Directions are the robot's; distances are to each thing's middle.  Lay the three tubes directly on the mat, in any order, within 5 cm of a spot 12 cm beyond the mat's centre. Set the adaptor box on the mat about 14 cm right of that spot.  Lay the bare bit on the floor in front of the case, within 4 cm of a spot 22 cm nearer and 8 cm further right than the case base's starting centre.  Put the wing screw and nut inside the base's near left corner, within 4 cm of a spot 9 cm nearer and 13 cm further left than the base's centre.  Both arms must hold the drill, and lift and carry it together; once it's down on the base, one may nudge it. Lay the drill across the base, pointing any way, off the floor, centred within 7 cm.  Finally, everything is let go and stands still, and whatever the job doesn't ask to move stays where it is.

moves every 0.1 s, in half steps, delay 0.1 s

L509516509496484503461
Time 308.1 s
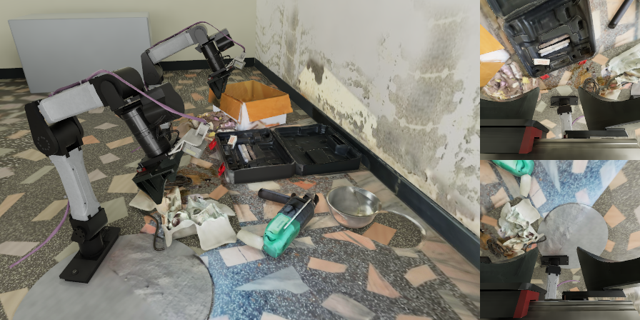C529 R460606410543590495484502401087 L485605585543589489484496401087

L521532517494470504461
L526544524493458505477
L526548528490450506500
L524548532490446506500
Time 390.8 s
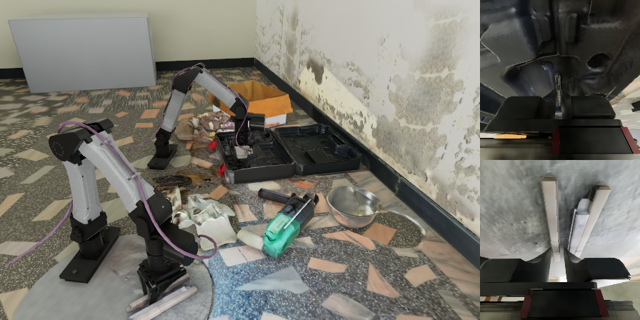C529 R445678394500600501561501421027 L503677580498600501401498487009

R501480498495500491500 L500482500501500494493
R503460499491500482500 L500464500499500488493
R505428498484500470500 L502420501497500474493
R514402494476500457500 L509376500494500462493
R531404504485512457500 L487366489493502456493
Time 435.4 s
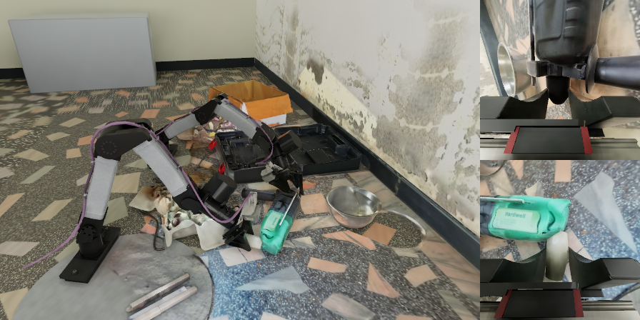C529 R512676442582557488475517405044 L556675499526564428428563530042

R500480500 L499480502
R501456498 L499456502
R501432498 L499432502
R499402497 L500398500
R504376495498500490490 L506364496497500492490
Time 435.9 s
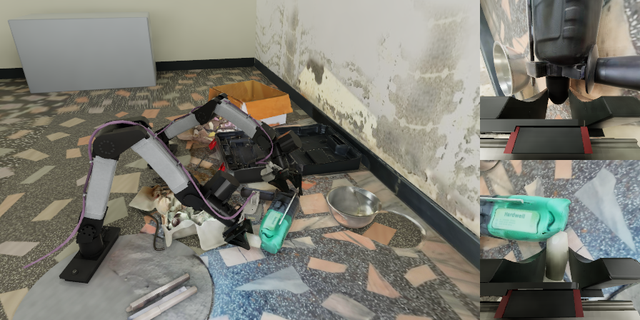C529 R510674442578562490474516405044 L555676500523567429425558531042

R513352500497500483490 L513336504495500484490
R526360497494502475490 L528336498490500475490
R538368492491502469490 L540338491485500466490
R543374490491504464490 L546336487484502461490
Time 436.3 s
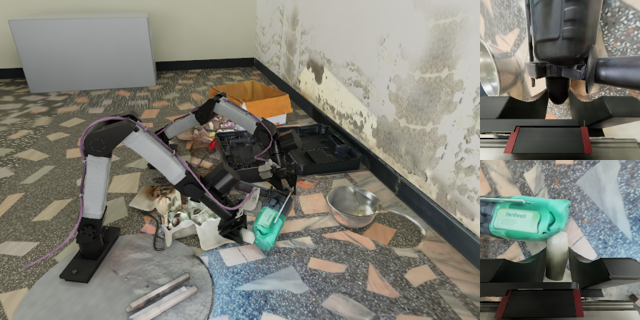C529 R506671444571570493474517405044 L549676502515573434418547533042

R542376487491504464490 L546336487484502461490
R542376487491504464490 L546336487484502461490
R542376487491504464490 L546336487484502461490
R541380489493504465490 L543338485483502463490
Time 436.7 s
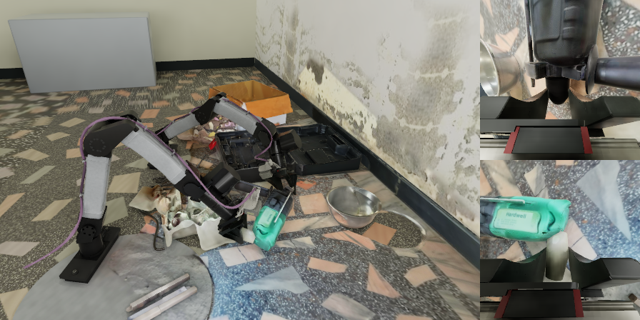C529 R507670444572568492474516405044 L550676502516573434418548532042

R536392491495504469490 L537346485485504463490
R526388502498500477490 L521334499488502470490
R513420506503500486490 L512352503489502477490
R508438529504496491490 L499366529492500480490
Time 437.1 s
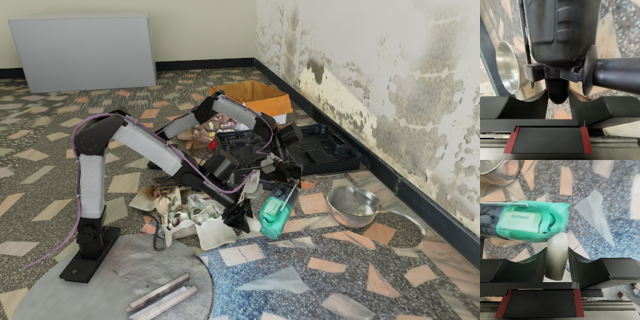C529 R511657443579560489476515404044 L554666501523570432422555530042

R505454545504492495490 L489388550492496485490
R500472551504492502490 L479412557494496490490
R497488561505490504490 L471432568495494493490
R496500563505488504490 L467444571494494495490
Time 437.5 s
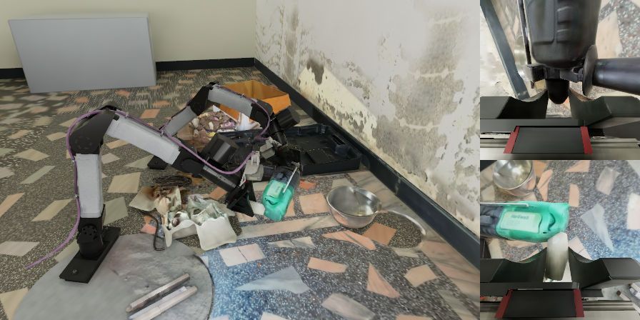C529 R513647449583555492480515403044 L554654509529567432424560527042

R495506569505486507490 L463452580495492497490
R497512556505490507490 L469458563495494497490
R500518560504488506490 L469464567495494497490
R501526565503488508490 L469472572494492495490
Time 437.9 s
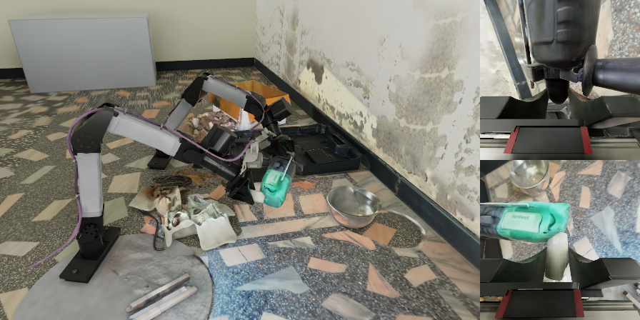C529 R513642458584554497487516402044 L550650521534567434423560522042

R501536574504486511490 L463480584495490497490
R503542562504488511490 L468484569496492498490
R504548564505486512490 L469490572498492499490
R503554566505486513490 L467494575496492498490
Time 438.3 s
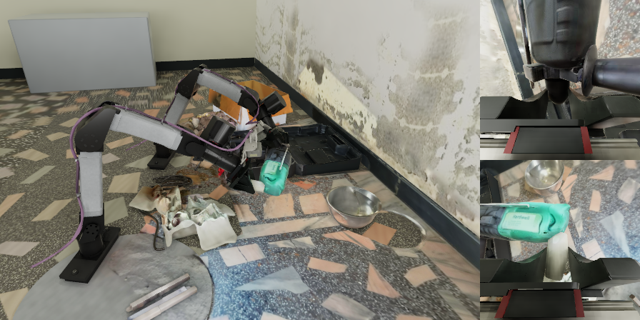C529 R514639468585552502493516401044 L547648532538566436422561516042

R504556578502484514490 L464494587498490499490
R504554564502488514490 L469494572498492499490
R504552564502488514490 L468490569496492498490
R501554565502486514490 L465494572496492498490
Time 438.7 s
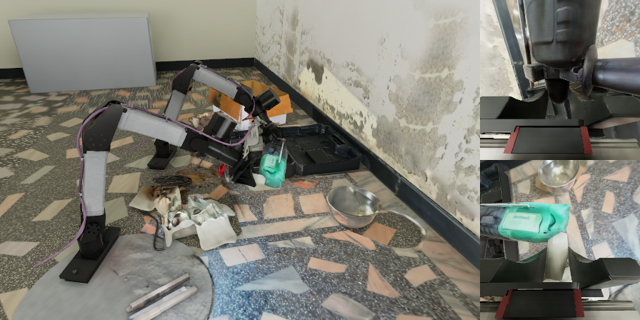C529 R515639477585552508500516401044 L544647544543566439421561511042

R502556577502484514490 L459496583496490498490
R501560561501488516490 L466496566496492498490
R501560561499488515490 L467498564496492498490
R501560565499486515490 L463500566496492498490
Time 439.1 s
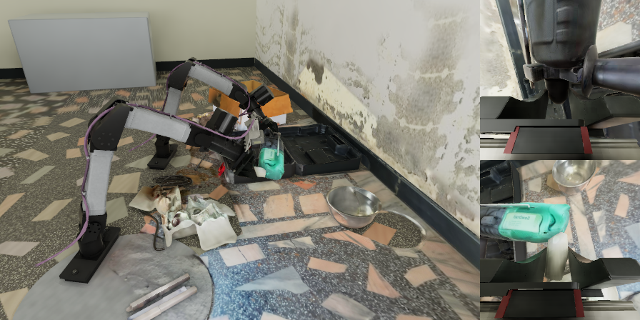C529 R516639488585552514506516402044 L540647556547566442421561506042

R501562574499484515490 L459502580496490498490
R500562560499488515490 L466500561496494498490
R500562558499488515490 L465500558496494498490
R498560564498486517490 L463502562496494500490
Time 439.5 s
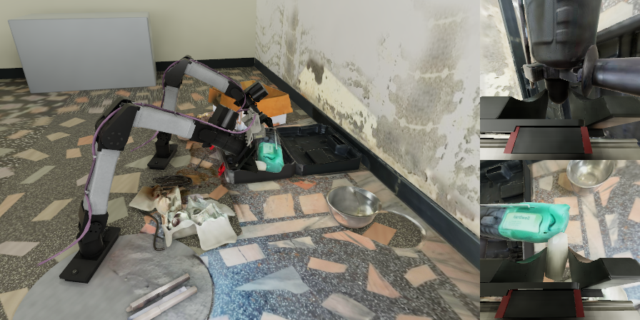C529 R517638497584551519513517402044 L537646567551566445421562501042

R500564578498484517490 L458504577496490500490
R500566560499488515490 L464502560496494498490
R498566559499488515490 L463504558496494498490
R495566564497486516490 L459506560496494500490
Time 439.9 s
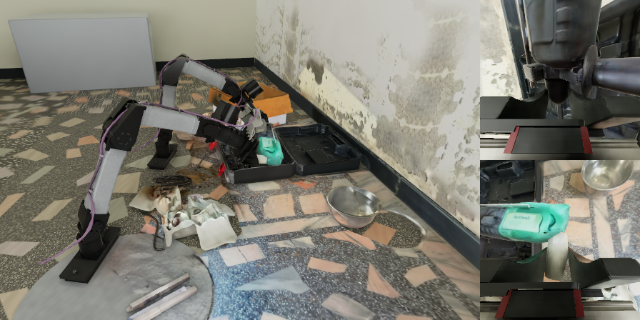C529 R517638507582551524518517403044 L533646578554566448421562496042

R499566580497484516490 L457506575496490500490
R498568559497488516490 L464504556496494498490
R499568557497488516490 L463506553496494500490
R496568563497486516490 L459510556496494500490
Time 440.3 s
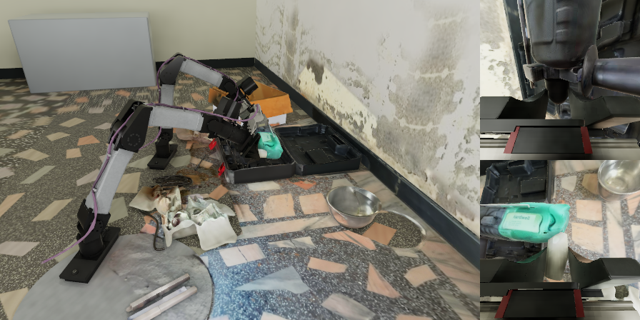C529 R518637518580551530525517405044 L529645590558566452422562491042

R498568577495484515490 L457510570496490500490
R497570556495488515490 L461508552496494500490
R497570556495488515490 L462510550496494500490
R496568563495486515490 L461510552494492499490
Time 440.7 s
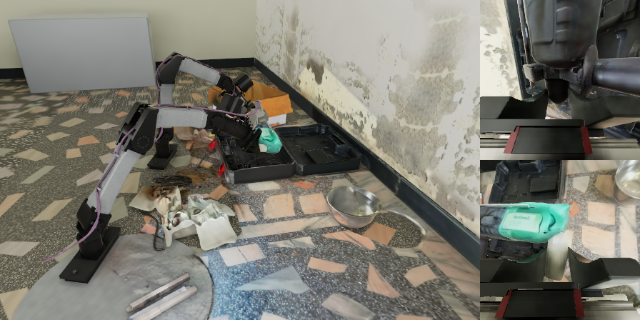C529 R519638529578552535531517406044 L525645601561566456423562486042

R500568578495484515490 L456510567494490499490
R500570582496484513490 L451512576496490500490
R499572584494484513490 L452512575496490498490
R500570554494488513490 L467510544495494497490
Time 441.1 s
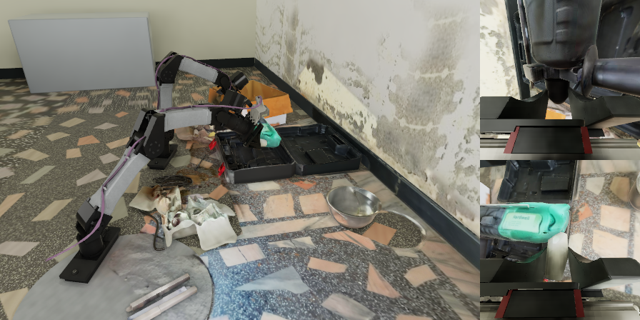C529 R519638542574552542539518409044 L520646615564567462424561480042

R501574534494492513490 L476516522495498497490
R497580523492492512490 L480526508492500498490
R497600516492494512490 L482548500491502500490
R496618509492496512490 L484566497491504500490
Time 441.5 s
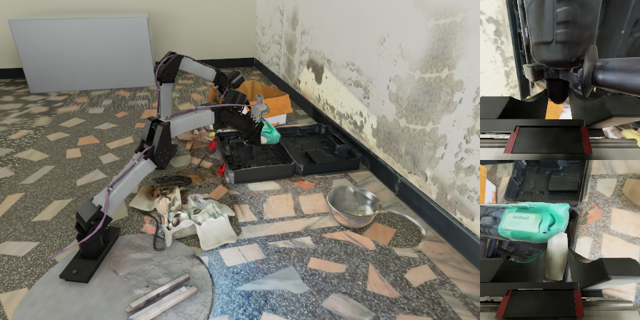C529 R520639548574551545542518411044 L518646621567566465426563478042

R493622501490496515490 L484568488490504502490
R487624494489498519490 L483576480488506505490
R486620488487500518490 L484576474488508507490
R487616489488500516490 L487572476486508506490
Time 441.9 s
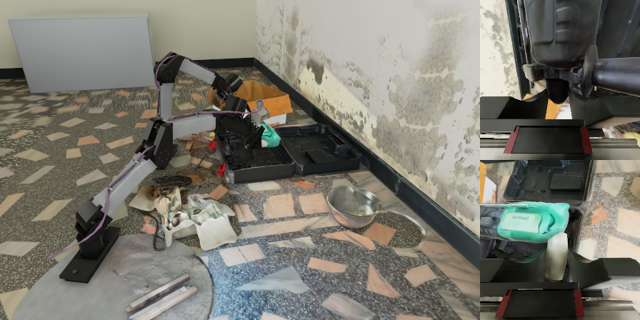C529 R521645550574549546543519412044 L518650623569565468428566479042

R486608487487500518490 L486568473485508508490
R486604484485500517490 L485568471483508507490
R486602484486500515490 L487566471484508505490
R486606487488498516490 L486568473483508507490
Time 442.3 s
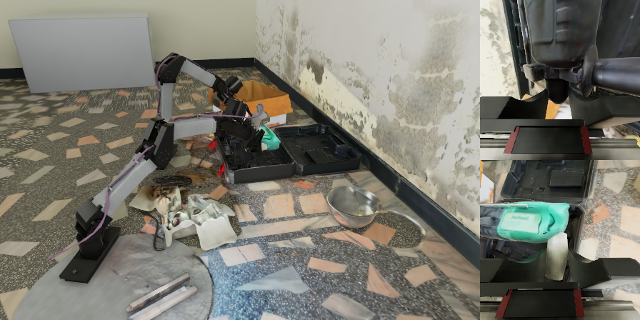C529 R521648550574550546542519412044 L518653623569565468428566479042

R486602484488498516490 L485568472483508507490
R485600486486498515490 L485564471483508507490
R482598487486498515490 L484562470483508507490
R483594485486498515490 L484558470483508507490
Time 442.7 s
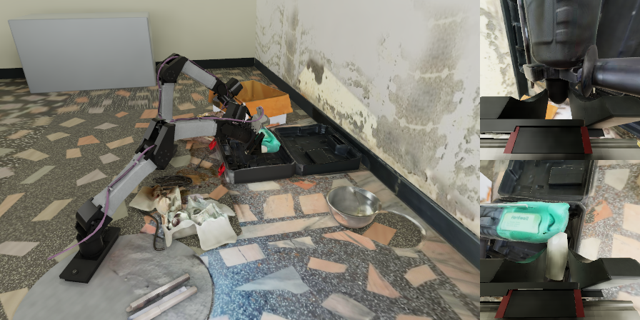C529 R521651550573550546542520411044 L518655623569565468428566479042

R486592484486498515490 L484556470483508507490
R486590484486498515490 L484554470483508507490
R485588486486498515490 L484552470483508507490
R485588486488498516490 L485548472485508508490
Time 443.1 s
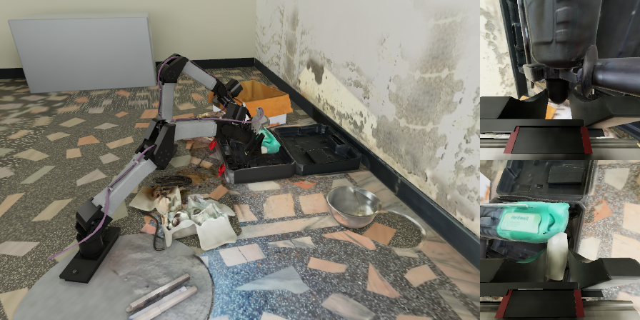C529 R521652549573551545542518411044 L518658622568565467427565478042

R485584490490498515490 L487536476488506505490
R488572492492498512490 L492518480490506502490
R492556494494498508490 L497500483494506499490
R496542494493500505490 L504488487495504496490
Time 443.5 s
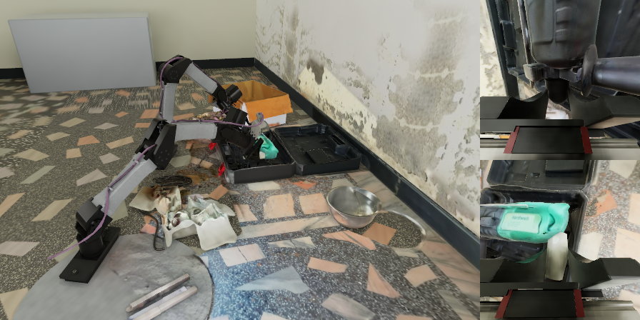C529 R519657549571554545542519411044 L515664622565567465424561477042

R497536492493500505490 L506484487494504495490
R499534493494500504490 L504486487494504495490
R499532493494500504490 L506486487494504495490
R497530492494500504490 L506486487494504495490
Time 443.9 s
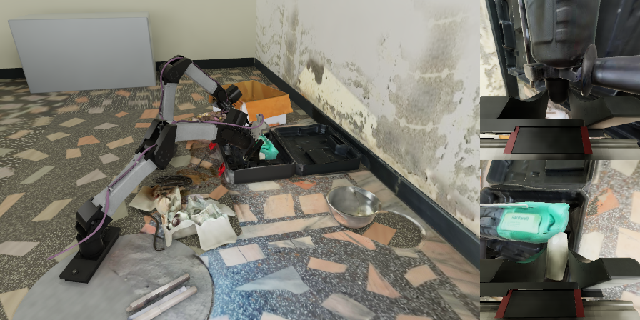C529 R519658549570555545542520411044 L515664622565567464424561477042

R496526494492500503490 L505486489495502496490
R495524496493500501490 L504488491
R496520494493500501490 L504490493
R499520493493500501490 L504490493
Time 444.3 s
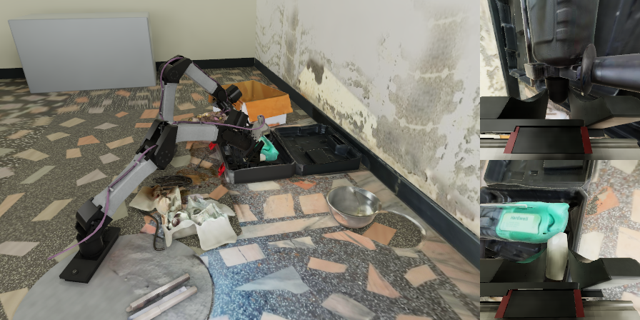C529 R520659548570555545542520411044 L515664621565566463425562478042

R499518493493500501490 L503490495
R499516493493500501490 L503490495
R498514495 L503490495
R498510495 L502490496
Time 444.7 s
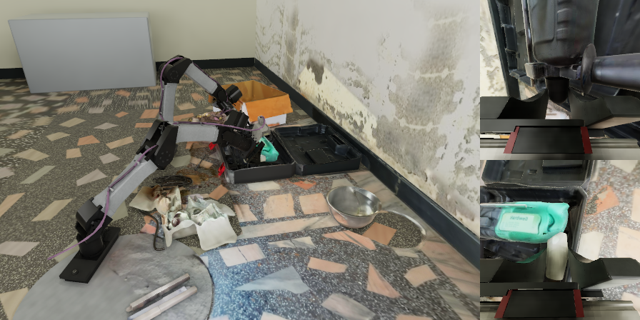C529 R520660548570555545541519411044 L515664621565566463424562478042

R497508496 L502490496
R496506498 L503490499
R496506498 L503490499
R496506498 L503490499
R496506498 L502490501
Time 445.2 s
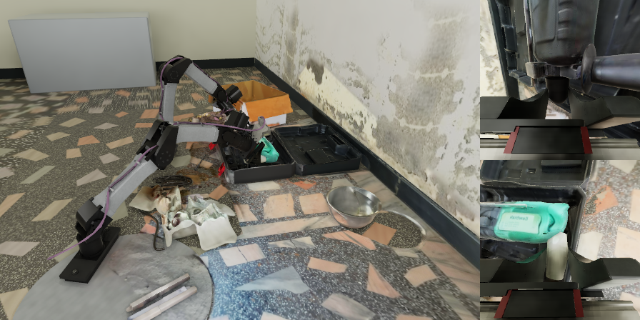C529 R520660548570556544542518411044 L516664620565566462424561477042

R496506500 L502492501
R496506500 L502492501
R497504501 L502492501
R497504501 L502494501
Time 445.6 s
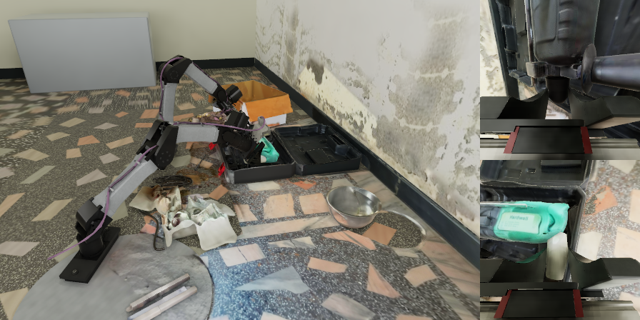C529 R520661547570556544541518411044 L516663620565566462425561477042

R497504501 L502494501
hold
R498500504
hold
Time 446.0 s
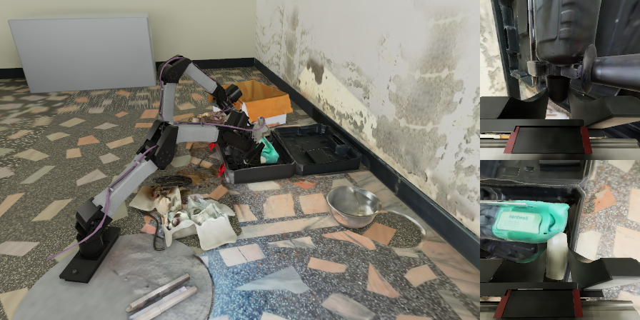C529 R520661547571556543541517410045 L516662620566565462425562476042

R498500504
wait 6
R498500504502500501519 L499502502500500500523
R498500504502500501519 L499502502500500500523
R498500504504500502517 L498504504501500503521
R499504502506500505500 L490540511501496516500
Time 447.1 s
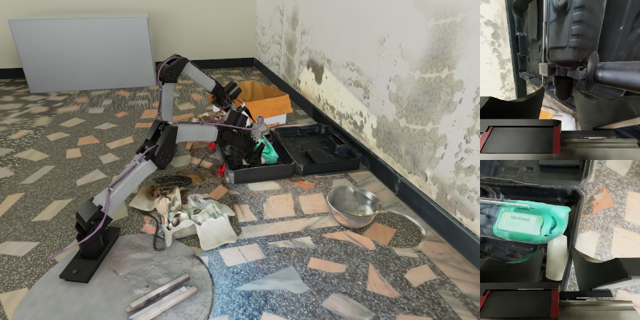C529 R520660548572556542542513410063 L519653618571557459431570479065

R503504499508500506500 L483568516502492523500
R500504500508500506500 L474586516502490528500
R498506504506498505500 L473588518501488530500
R496508503505498507500 L474580516502488528500
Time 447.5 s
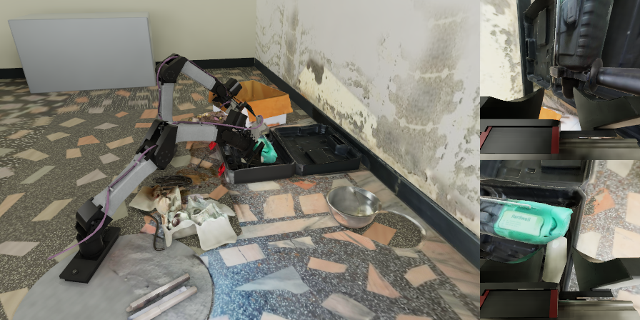C529 R520660548572555543542515410063 L520653618571556457432570479065

R498508499 L477566515504488524500
R498496495 L473534518505490516500
R495486491 L470518516505494512500
R493472488 L469502518503496508500
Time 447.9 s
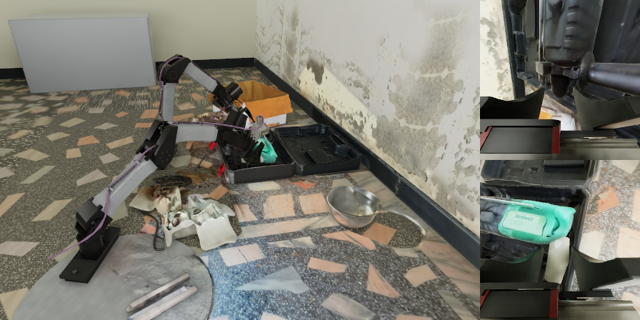C529 R519661549570556544542518411063 L516660619566563460426563478065

R490458488 L471484519
R485426486 L470464530506498496500
R481394484 L465448536507496495500
R485396490504500493500 L476450535508496493500
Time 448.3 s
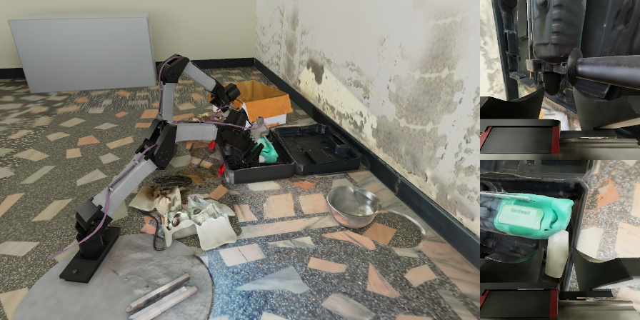C529 R516659546568560542541516410063 L510661620563565458423558476065

R482384491505500489500 L489420537512498490500
R477384489504500493500 L492390534511500487500
R469378482503500495500 L495358538515500483500
R469368482504500491500 L496346536517500479500
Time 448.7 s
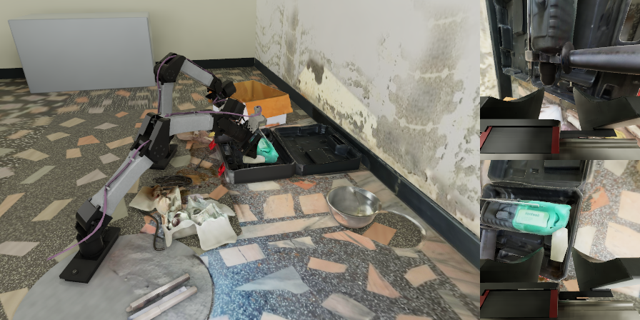C529 R514647544567561542541516410063 L504653623561567458421555473065

R481386489507502490500 L503384526515502478500
R490410497507502490500 L508422520514502480500
R493442501504500491500 L507454512509502487500
R492466498501500494500 L505460512508500488500
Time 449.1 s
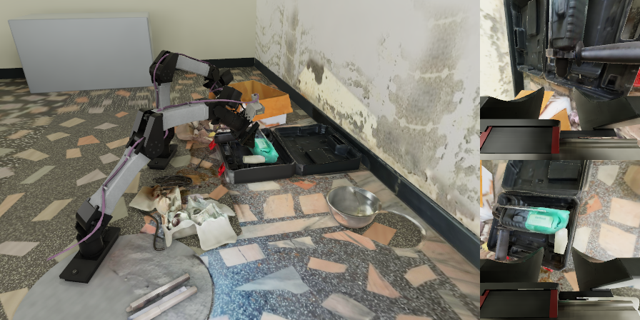C529 R512637542569558543541518411063 L504643625563566459423559476065

R492470498 L507460512508500488500
R492470498 L507460512508498488500
R492472498 L506462510507500490500
R494480499 L504472506505500494500
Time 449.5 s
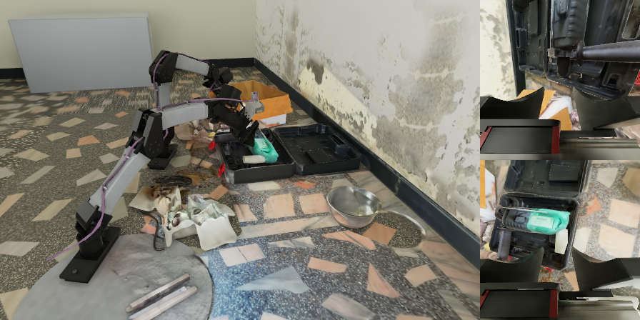C529 R512634543570556544542518411063 L504640626565565460425561477065

R496492498 L503484504
R499506497
R502512496
R501512498
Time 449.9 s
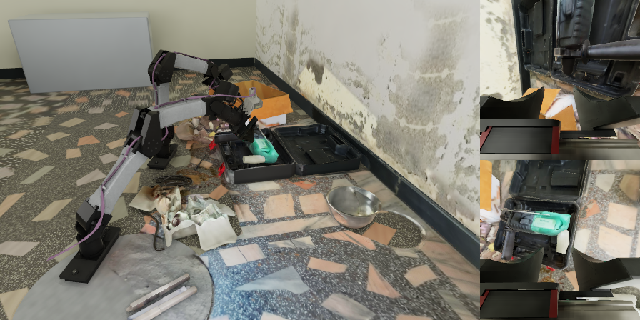C529 R511631543571555544542518411063 L505638626566564461426563478065

R499512497
R501512498
R501510498
hold
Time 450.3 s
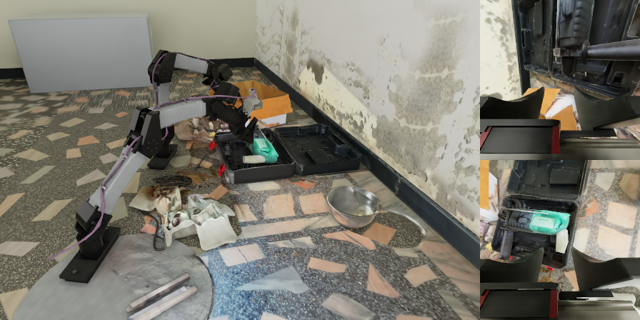C529 R511632542570556544542517411063 L505638626566564461426563478065

hold
hold
hold
hold
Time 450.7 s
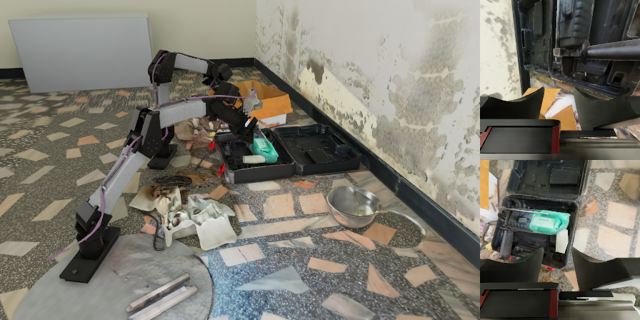C529 R511632542570556544542517411063 L505638626566564461426563478065

hold
hold
hold
hold
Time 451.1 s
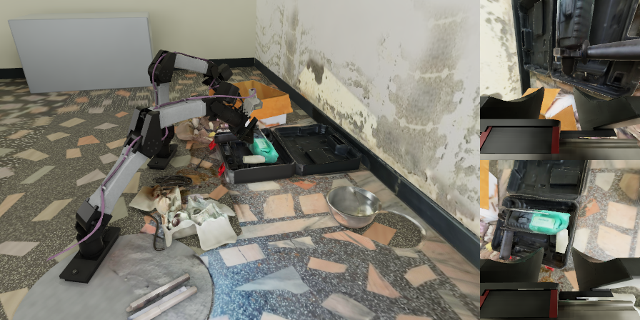C529 R511632542570556544542517411063 L505638626566564461426563478065

hold
hold
hold
hold
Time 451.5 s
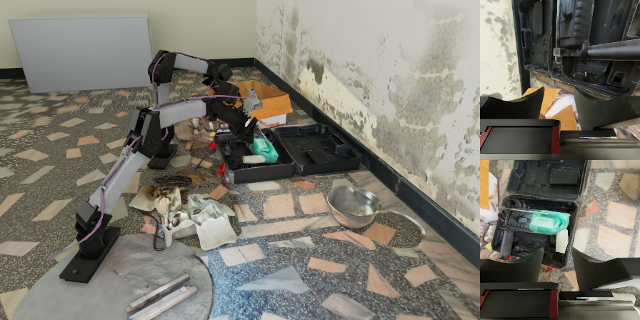C529 R511632542570556544542517411063 L505638626566564461426563478065

done
